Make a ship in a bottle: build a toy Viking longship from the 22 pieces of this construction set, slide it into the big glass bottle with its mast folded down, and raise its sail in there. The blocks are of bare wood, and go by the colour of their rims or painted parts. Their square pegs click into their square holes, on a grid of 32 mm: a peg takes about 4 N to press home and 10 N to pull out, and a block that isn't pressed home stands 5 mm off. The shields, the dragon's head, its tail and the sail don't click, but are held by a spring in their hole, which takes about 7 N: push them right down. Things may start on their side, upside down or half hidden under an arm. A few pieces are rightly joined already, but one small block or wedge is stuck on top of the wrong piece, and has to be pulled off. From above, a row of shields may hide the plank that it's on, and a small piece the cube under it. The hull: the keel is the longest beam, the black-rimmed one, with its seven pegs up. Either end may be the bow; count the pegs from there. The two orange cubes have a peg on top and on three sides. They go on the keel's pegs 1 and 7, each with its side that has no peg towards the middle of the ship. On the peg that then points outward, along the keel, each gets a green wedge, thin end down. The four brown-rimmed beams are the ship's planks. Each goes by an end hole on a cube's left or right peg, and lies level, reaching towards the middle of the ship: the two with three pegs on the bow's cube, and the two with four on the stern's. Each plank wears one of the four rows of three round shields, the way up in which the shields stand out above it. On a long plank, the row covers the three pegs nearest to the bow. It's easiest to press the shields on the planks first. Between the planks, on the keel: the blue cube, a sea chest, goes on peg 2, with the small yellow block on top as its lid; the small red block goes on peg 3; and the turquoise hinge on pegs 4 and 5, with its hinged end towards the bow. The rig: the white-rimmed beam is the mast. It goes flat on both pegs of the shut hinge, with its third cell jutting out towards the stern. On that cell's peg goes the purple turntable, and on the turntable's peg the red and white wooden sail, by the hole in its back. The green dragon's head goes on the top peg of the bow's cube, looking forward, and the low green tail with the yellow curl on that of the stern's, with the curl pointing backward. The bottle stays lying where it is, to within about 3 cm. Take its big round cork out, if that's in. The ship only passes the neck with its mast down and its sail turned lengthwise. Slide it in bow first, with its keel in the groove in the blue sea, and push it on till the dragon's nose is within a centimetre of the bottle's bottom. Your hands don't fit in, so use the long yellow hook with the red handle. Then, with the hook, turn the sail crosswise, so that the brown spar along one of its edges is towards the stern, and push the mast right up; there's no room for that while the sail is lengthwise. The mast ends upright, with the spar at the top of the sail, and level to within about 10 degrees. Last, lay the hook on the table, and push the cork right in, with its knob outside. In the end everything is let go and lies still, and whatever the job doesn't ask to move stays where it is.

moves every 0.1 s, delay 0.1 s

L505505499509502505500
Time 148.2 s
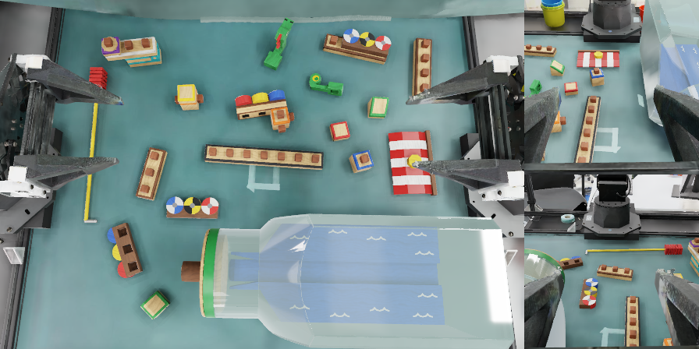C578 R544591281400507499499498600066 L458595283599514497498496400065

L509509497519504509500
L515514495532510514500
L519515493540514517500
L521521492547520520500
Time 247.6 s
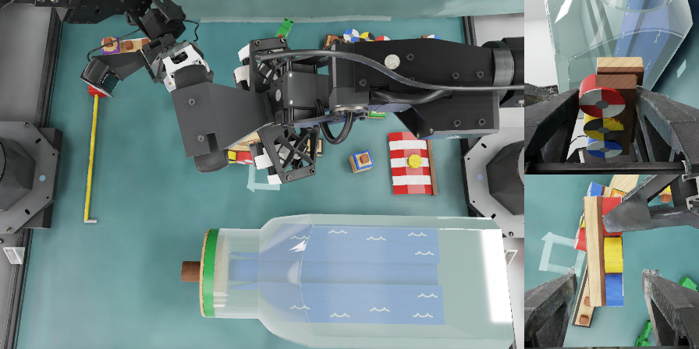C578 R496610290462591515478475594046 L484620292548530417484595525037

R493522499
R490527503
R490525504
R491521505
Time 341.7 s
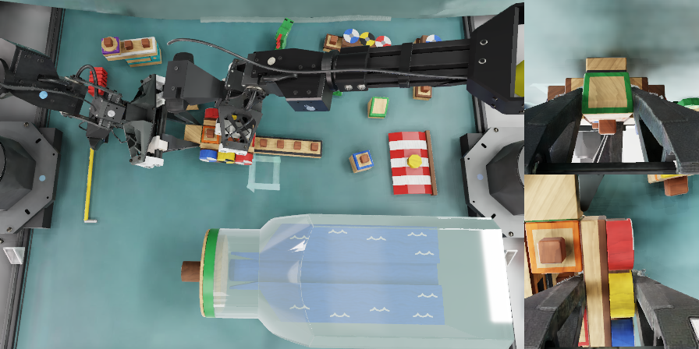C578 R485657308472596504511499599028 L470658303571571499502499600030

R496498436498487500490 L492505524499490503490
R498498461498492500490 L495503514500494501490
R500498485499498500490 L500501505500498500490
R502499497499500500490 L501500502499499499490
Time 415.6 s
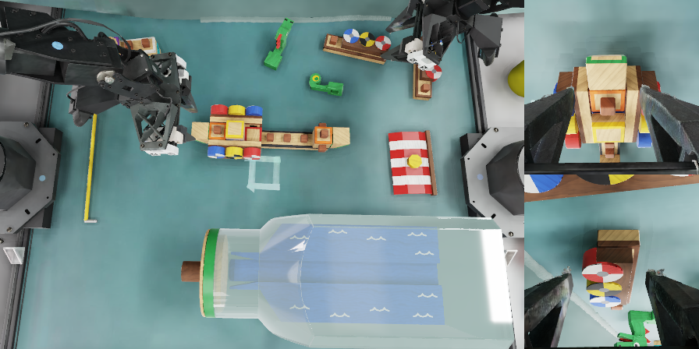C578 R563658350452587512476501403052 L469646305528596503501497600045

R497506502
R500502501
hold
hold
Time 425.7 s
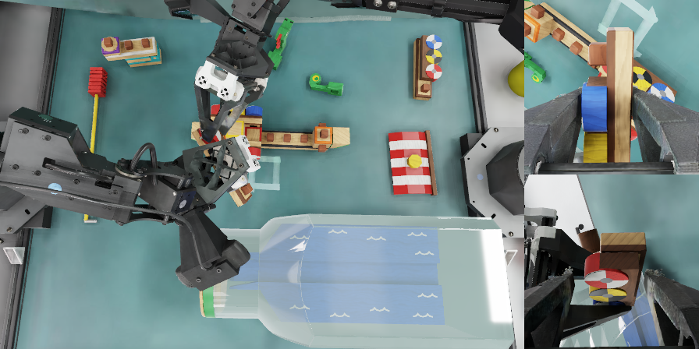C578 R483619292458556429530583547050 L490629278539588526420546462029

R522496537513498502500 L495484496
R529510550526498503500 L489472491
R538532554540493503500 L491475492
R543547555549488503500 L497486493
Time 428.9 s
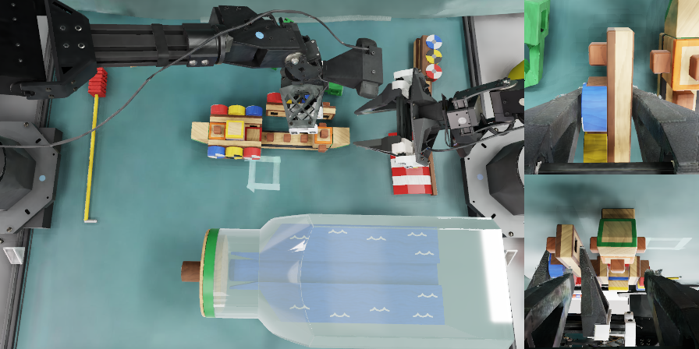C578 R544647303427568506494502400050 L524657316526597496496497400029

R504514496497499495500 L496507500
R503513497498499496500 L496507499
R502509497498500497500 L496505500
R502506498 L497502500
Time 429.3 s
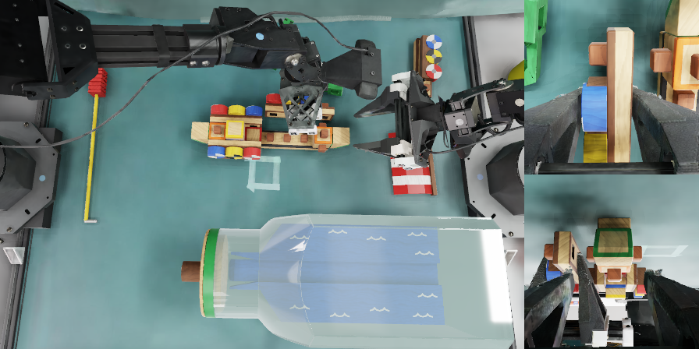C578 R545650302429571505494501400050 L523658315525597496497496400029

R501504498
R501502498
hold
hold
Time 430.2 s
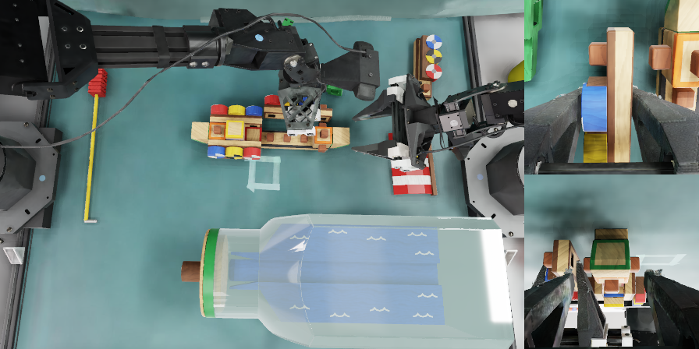C578 R544653302431572504495501400050 L523658315524597495497496400029

R481515502
R488508502
R493503501
R496499501
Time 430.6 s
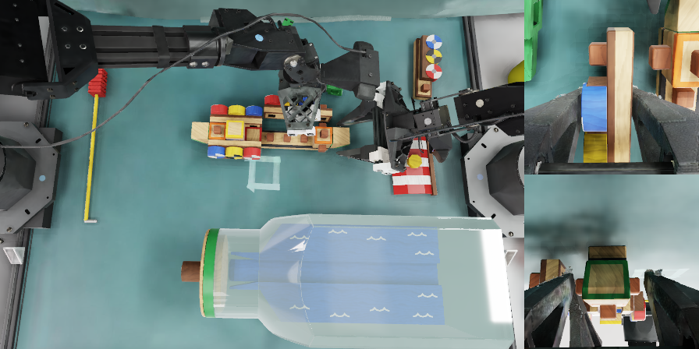C578 R539658302431572502496499400050 L523658315524597495497496400029

R497499501
R498499501
R498499501
R499499501
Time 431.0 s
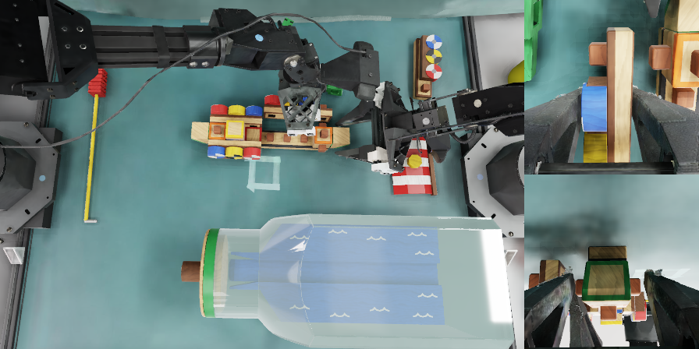C578 R538658302430572502496499400050 L523658315524597495497496400029

hold
R500499501501501500460
R500500500500501500460
R500500499500500500464
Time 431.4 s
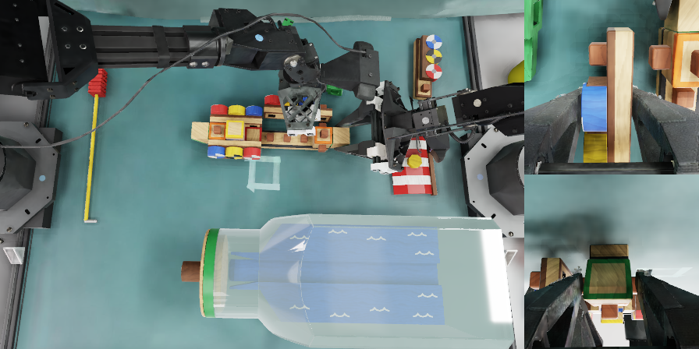C578 R538658302430571503496500400034 L523658315524597495497496400029

R500499499500500500471
R500499499500500500471
R500499499500500500471
hold
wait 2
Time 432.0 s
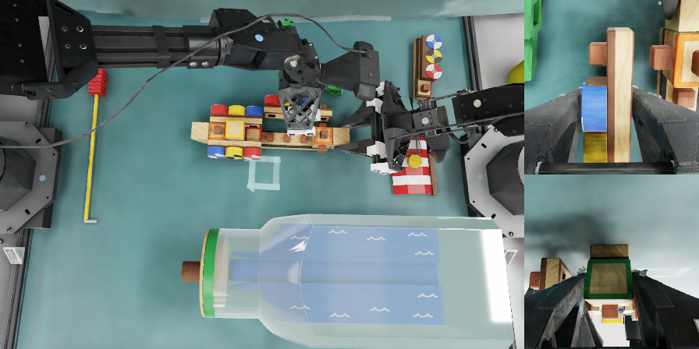C578 R538658302430572503495500400031 L523658315524597495497496400029

hold
hold
L500497498500499498490
L499495496500499497490
L499494494
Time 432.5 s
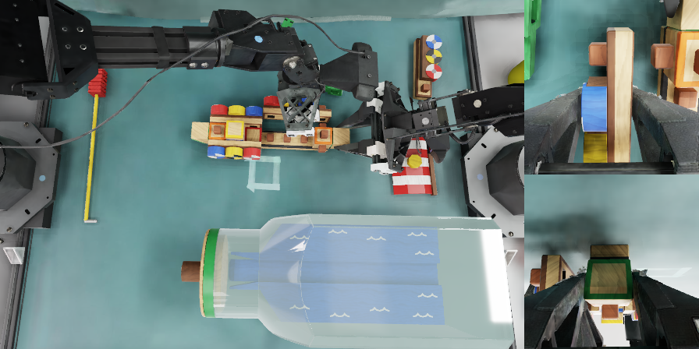C578 R538658302430572503495500400031 L522659315524597495497496400029

L502490493501499497490
L502491494
L502492494
L502492497
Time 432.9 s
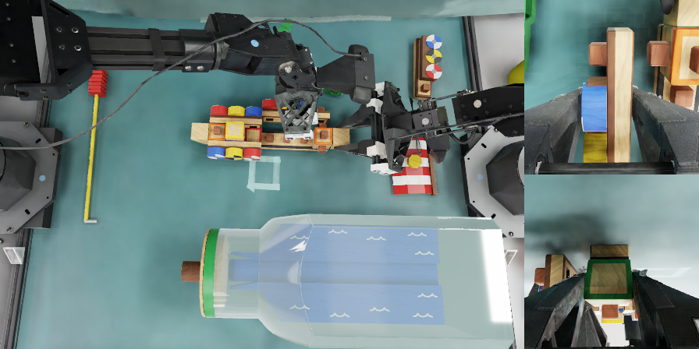C578 R538658302430572503496500400031 L522659314526597496499496400029

L501493499
L501493499
L502492499
L502494499
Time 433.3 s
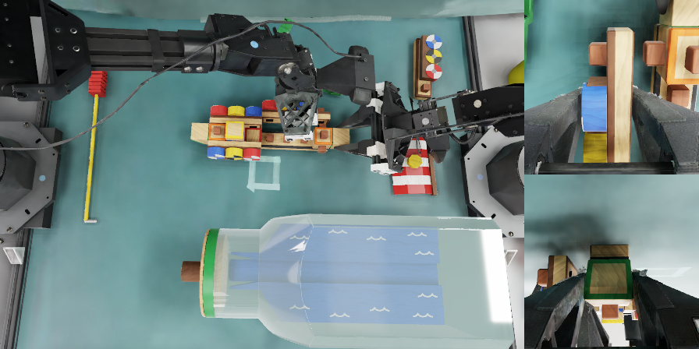C578 R538658302430572503496500400031 L522659314526596496499496400029

L501495499
L501496499
hold
hold
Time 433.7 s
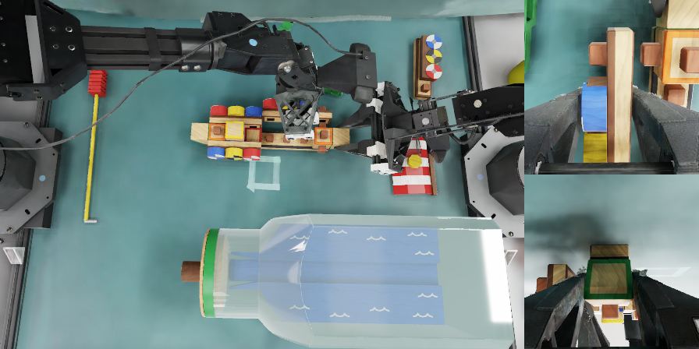C578 R538658302430572503496500400031 L522657313527596496499497400029

hold
hold
L500501498
L499501496500501501490
L499501497
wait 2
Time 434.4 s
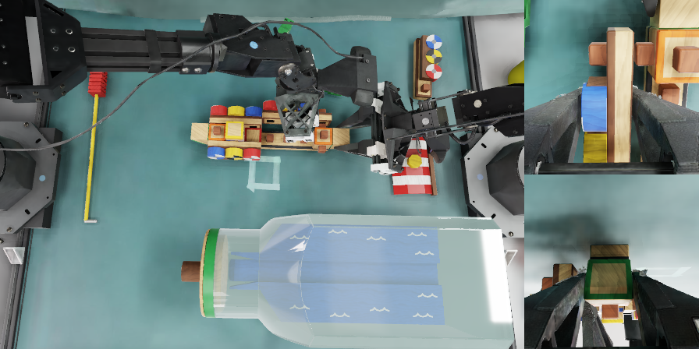C578 R538658302430572503496500400031 L522657312526596496498497400029

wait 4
L500499502
hold
hold
hold
L500500499
L501499497
L502499496500501500490
L502498493500502499490
L503497491
L503498489500502499490
L504498487500503500490
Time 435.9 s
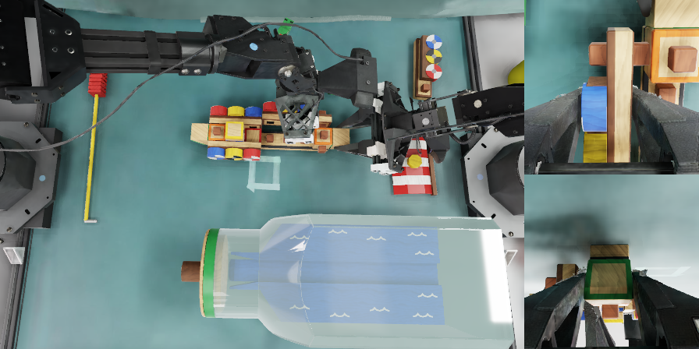C578 R538658302430571503496500400031 L522657311526596496497497400029

L504498488500503500490
R502502506500503499490 L504499476499504500490
R504503511500505498490 L504500464499506500490
R507505515499507497490 L503502451499509501490
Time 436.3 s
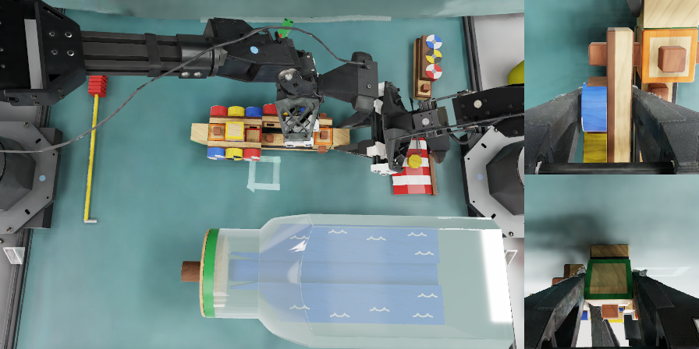C578 R538658302430572503495500400031 L522657310526596496496497400029

R509506519499508497490 L504502438498512501490
R509506521499509497490 L504502435498513502490
R510506522499510497490 L504502433497514502490
R509505522499510497490 L504501434497514501490
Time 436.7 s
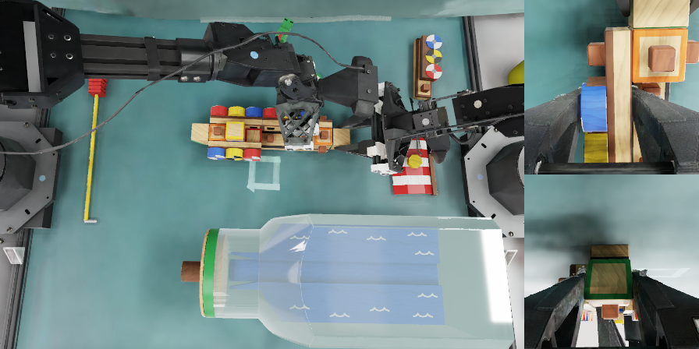C578 R538658302430572503496500400031 L522657309526596496496497400029

R509505522499510497490 L504501435497514501490
R505504513499506498490 L503501461498508501490
R501501505500502500490 L502500487499502500490
R500500503500500500490 L501500500499500500490
R499500499500499501490 L500499511499498499490
L501498509
L501499507
L501500506
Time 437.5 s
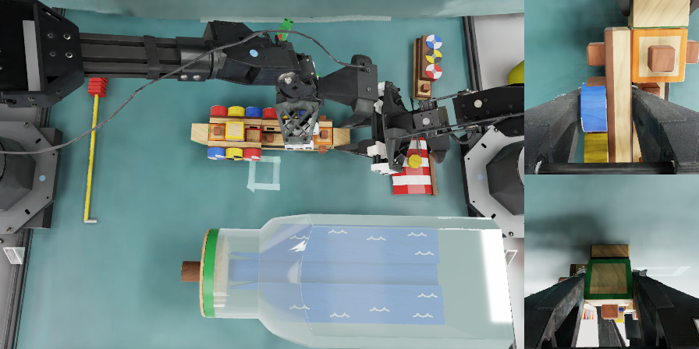C578 R538658302430571503495500400031 L522657309526596495497496400029

L501500507
L501500506
L501500505
L501499506
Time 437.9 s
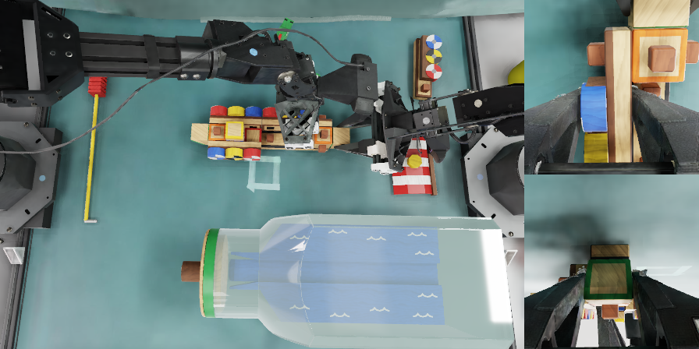C578 R538657302430571503495500400031 L522657309526596495497496400029

L501500504
L501500504
L501500503
L501500503
L500501503
L500500503
L501500502
L501500502
L501500502
R500500500 L500499503
R499500500 L499498504
R499500501500500500517 L499499503500500500514
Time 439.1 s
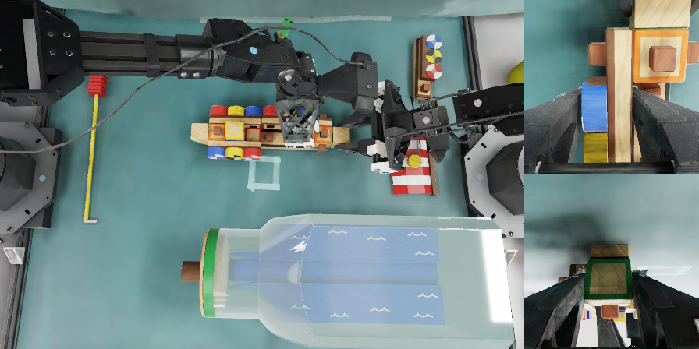C578 R538658302430571503495500400031 L522657310526596495497496400029

R499500500500500500517 L499499503500500500509
R499500499500500501513 L499499502500500500506
L498501496
L499501493
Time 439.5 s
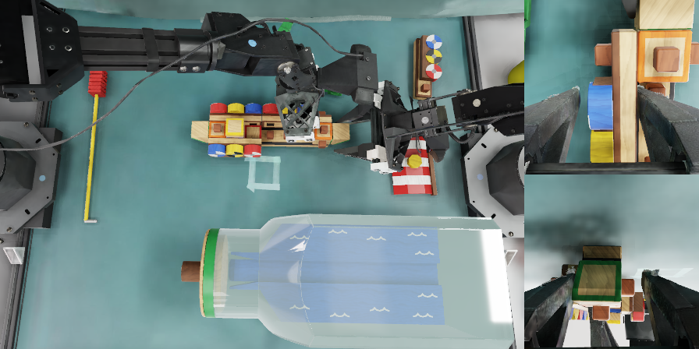C578 R538658302430571503496500400046 L523656312527596496498496400038

L498501494
L498501494
R503495499 L495489494
R506490498499499500500 L492477495
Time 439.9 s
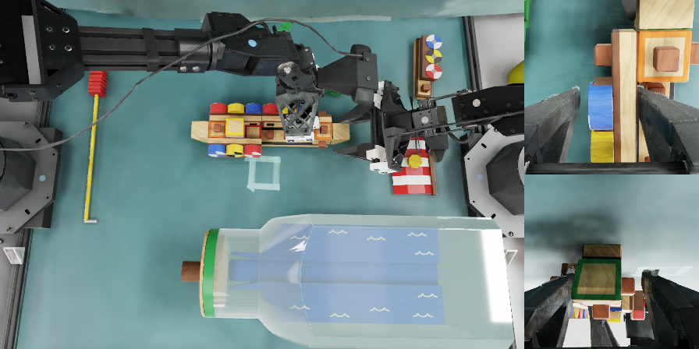C578 R538658302429571503496500400046 L522656312527596495498496400038

R512484499 L489467496
R517480503500501500500 L489462498
R518472526504512500500 L492474500
R517465548509523500500 L495489498
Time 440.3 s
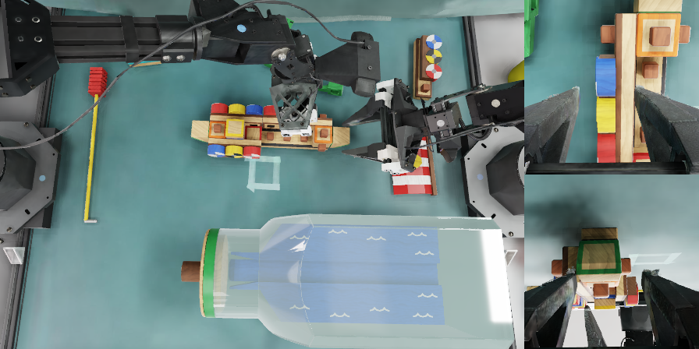C578 R541652301429570502495499400046 L520646312527596496497496400038

R518461563509532500500 L496499497
R519459569507538500500 L497501496
R526460562500542498500 L497501496
R534463553494545497500 L497500496
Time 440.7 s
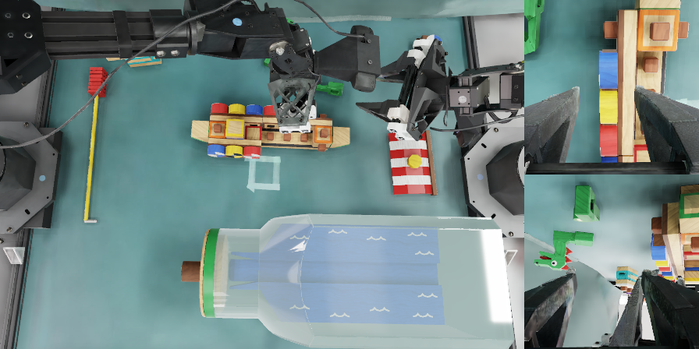C578 R548640320437570534460508409046 L519645312527596496497496400038

R543478530481548495500 L498499496
R548491512472549494500 L499499497
R549511497469549494500 L500500497
R549525491469551493500 L501500498
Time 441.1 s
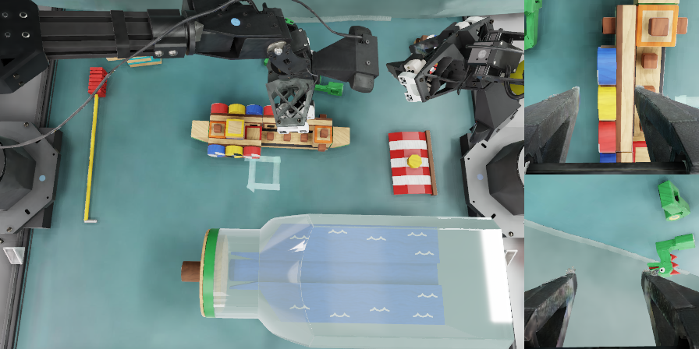C578 R563635327466583544418496444046 L519644312527596496497496400038

R545529490476547492500 L501499498
R541530490481542491500
R531528495488530492500
R524527498492522493500
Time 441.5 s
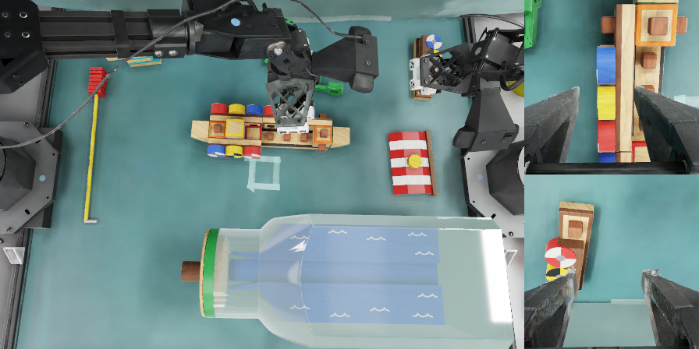C578 R576644322494595530400495495046 L519645312527596495497496400038

R515522501496513496500
R509517503498507497500
R506513505499503498500
R506512504499503498500
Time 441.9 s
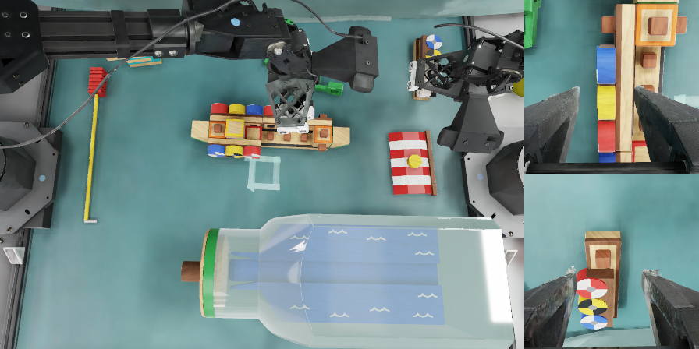C578 R580651322501597525400499508046 L519645312527596495497496400038

R505508504499503499500
R505504502
R505502502
R505502501
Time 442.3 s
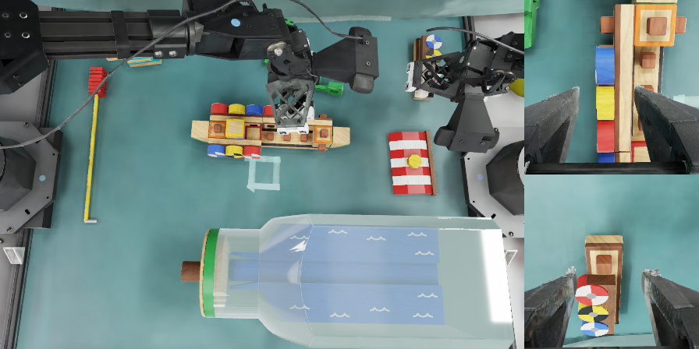C578 R580653323502597525400500509046 L519645312527596495497496400038

R504501501
R504502501
R504501501
R503501501
hold
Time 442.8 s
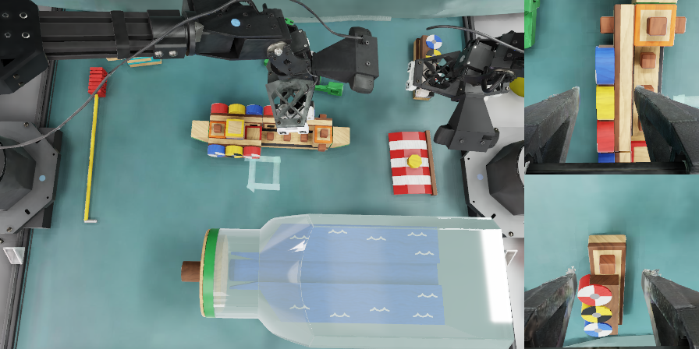C578 R581653323503597525401500510046 L519645312527596495497496400038

hold
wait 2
R500514503
R500528507
R500530507
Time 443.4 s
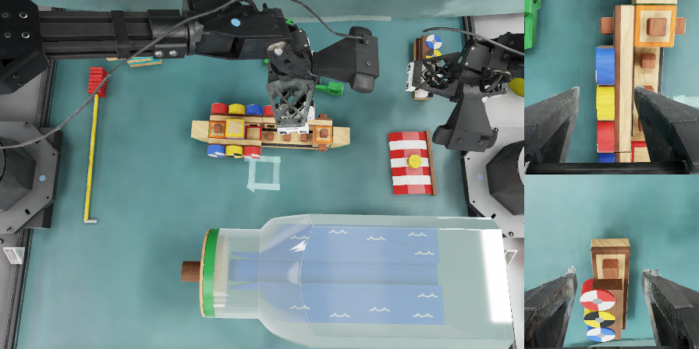C578 R581656324503597524401501511046 L519644312527596495497496400038

R500525507
R500515504
R500507502
R499502501
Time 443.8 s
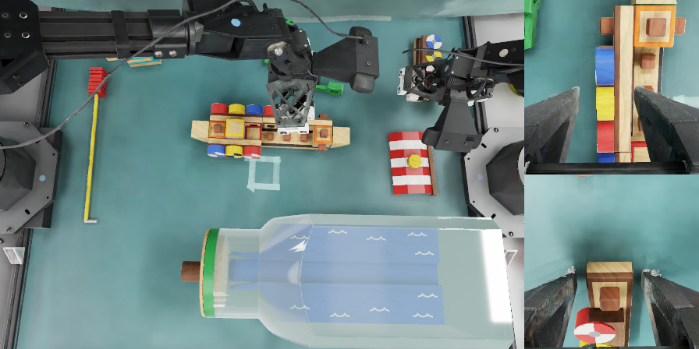C578 R581664326503597524401501511046 L519644312527596495497496400038

hold
hold
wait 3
R500500500501501500460
R500500500500501500460
